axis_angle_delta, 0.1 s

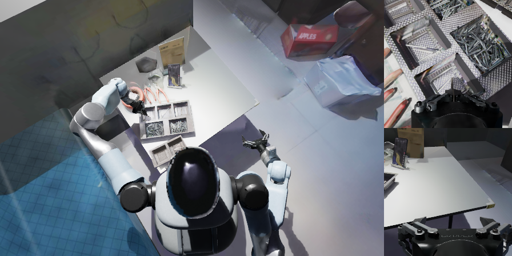R 308 -337 150, 81 19 -56, 26 -97 4, 104. L 503 281 18, -20 -32 -93, -87 49 2, 3. Camera -2 -2 1281, 30 -1 -95, -6 -100 -1

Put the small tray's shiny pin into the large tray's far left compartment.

left position: 0.1 -0.2 -0.4; rotation: -0.97 -0.22 0.11 0.2; gripper: 0.0
